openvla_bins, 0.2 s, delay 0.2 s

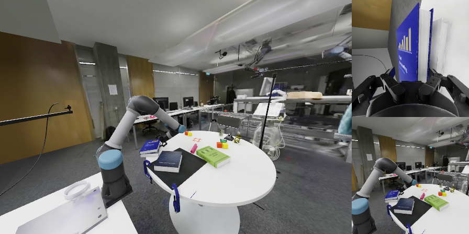R -210 292 1149, -82 55 12, 57 81 16, 84. Camera 590, -5 -98 -20

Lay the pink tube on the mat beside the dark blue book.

135 127 127 128 128 128 254
